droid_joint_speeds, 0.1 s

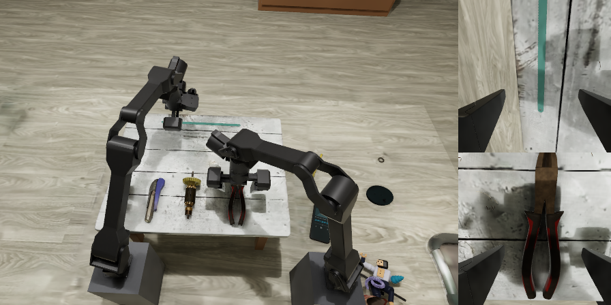R joints 51 115 88 -64 0 51, 236 -20 345, 0 0 -100, 0 -100 0, 80. L joints -12 138 128 -64 -4 78, 527 212 366, 29 1 -96, -96 -1 -29, 79. Camera -174 7 1140, 57 1 -82, 5 -100 2

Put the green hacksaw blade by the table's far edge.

[0.00, -0.02, 0.20, -0.22, 0.00, 0.00, 0.07, 0.00, 0.00, 0.00, 0.00, 0.00, 0.00, 0.08]
